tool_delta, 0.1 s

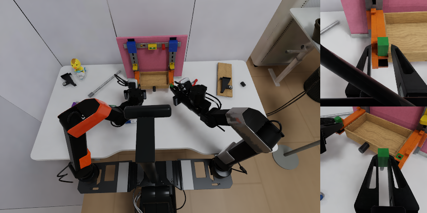R 52 646 467, -58 26 77, 80 1 60, 12. L -132 696 520, -2 27 96, 100 2 2, 26. Camera 806, -1 87 49, 100 1 0

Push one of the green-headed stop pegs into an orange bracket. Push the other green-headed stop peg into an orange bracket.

R500500500500500500488 L503502473499501499501
